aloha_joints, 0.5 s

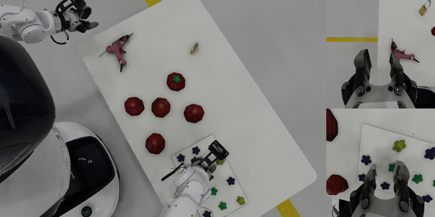R joints -59 -48 57 -95 -47 17 60, 443 -266 40, 41 9 -91, 21 -98 0, 45. L joints 127 -30 -104 -117 29 15 -6, 356 434 152, 82 2 -58, 2 -100 0, 55. Camera 306 -177 1107, 10 17 -98, 86 -52 0
[2.209, -0.528, -1.819, -2.037, 0.512, 0.256, -0.112, 0.45, -1.036, -0.831, 0.996, -1.659, -0.815, 0.295, 1.047, 0.37]

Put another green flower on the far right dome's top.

[2.209, -0.528, -1.819, -2.037, 0.512, 0.256, -0.112, 0.46, -1.072, -0.798, 1.028, -1.651, -0.790, 0.275, 1.015, 0.38]
